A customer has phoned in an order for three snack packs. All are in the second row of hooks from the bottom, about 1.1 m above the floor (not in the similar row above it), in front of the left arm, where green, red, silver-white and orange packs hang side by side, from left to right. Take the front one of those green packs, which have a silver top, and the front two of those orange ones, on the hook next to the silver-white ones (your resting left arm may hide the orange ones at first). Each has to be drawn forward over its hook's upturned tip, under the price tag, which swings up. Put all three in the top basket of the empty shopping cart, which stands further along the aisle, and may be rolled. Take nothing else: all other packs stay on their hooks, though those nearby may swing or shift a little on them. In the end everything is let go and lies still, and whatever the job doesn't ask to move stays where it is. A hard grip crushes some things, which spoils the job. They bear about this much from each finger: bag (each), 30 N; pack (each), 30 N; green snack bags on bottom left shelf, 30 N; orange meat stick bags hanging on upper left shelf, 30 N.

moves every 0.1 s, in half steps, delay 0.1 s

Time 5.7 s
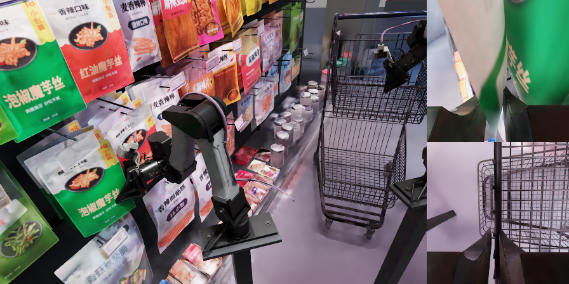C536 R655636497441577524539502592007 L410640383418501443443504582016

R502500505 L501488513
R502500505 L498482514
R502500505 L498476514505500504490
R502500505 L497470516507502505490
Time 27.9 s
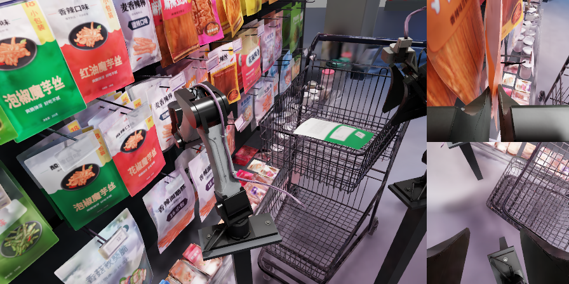C536 R595596392425565512516500599059 L472634487532502595595498468007

L521498476500504500494
L532500471500506500494
L542498464498508499494
L550498461498510499494
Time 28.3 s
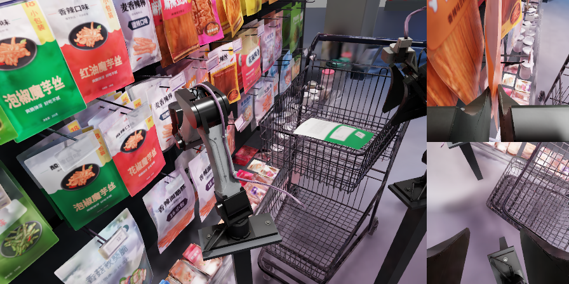C536 R595596392425565512516500599059 L474634484533502594594498467006

L548492464500510500494
L548490469500510500494
L549486473500508500494
L549482473500506500494
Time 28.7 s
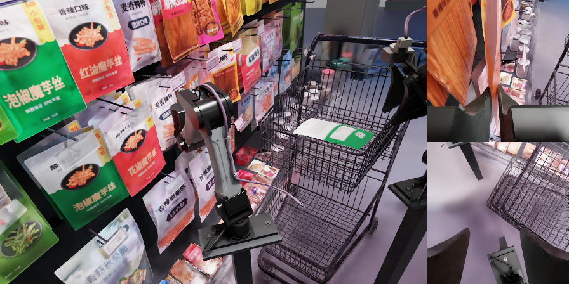C536 R595596392425565512516500599059 L477633481534502594594497466006

L546480474
L543478475
L539478476
L540478474
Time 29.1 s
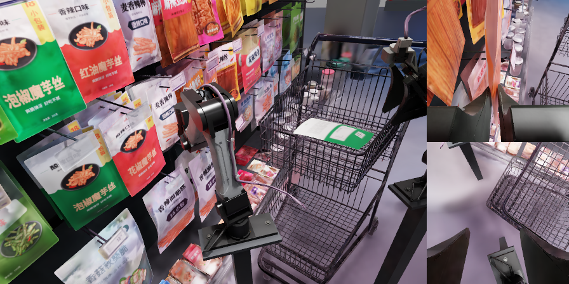C536 R595596392425565512516500599059 L482632479536503593593496464006

L542480474
L542484474
L535488480
L522488485
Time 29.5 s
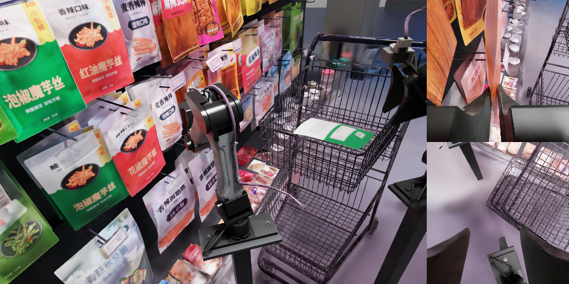C536 R595596392425565512516500599059 L486631476538503593593496462006

L514488489
L513490490
L513488490
L513488490
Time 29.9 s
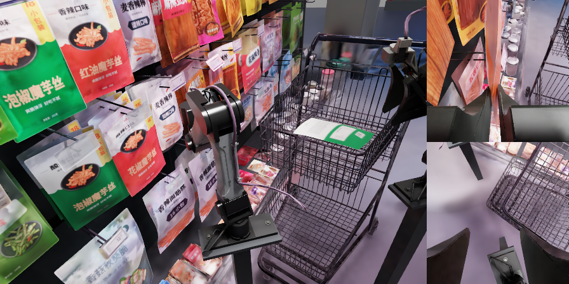C536 R595596392425565512516500599059 L487631475537503593593497463006

L509490493
L503494497
hold
hold
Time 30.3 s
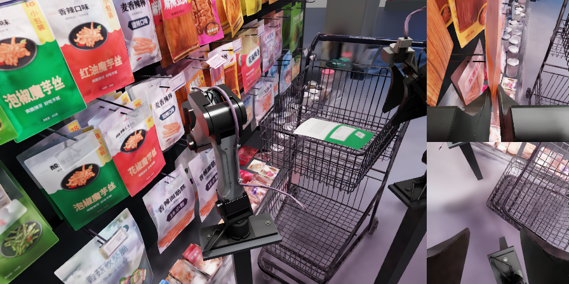C536 R595596392425565512516500599059 L488629475537502593593497463006

hold
hold
hold
L512500492
L522500484
